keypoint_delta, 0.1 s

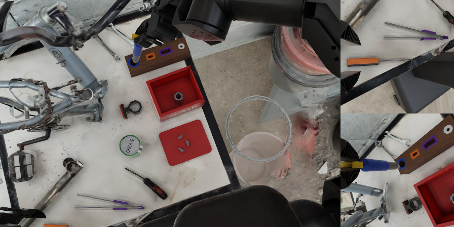R -77 800 392, -54 84 9, -19 -2 -98, 10. L -356 968 -81, 48 88 -1, -7 3 -100, 43. Camera 1041, 0 97 23, 100 0 0

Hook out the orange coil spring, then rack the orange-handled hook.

R491512507500501492504502512 L494518494506497502502501493
